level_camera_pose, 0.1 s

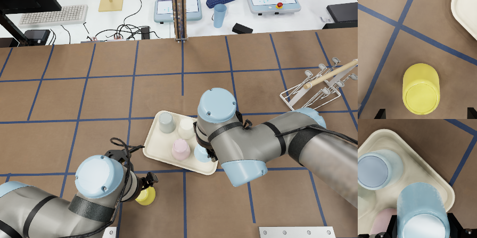R 59 665 191, 0 100 0, 47 0 -88, 61. L -165 667 50, 0 100 0, 88 0 47, 87. Camera 795, -5 91 42, 100 5 0
R515666298500600500547500412061 L459667262500600500588500547087

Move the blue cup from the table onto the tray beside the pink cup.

R514667298500600500547500412020 L458667262500600500588500547088
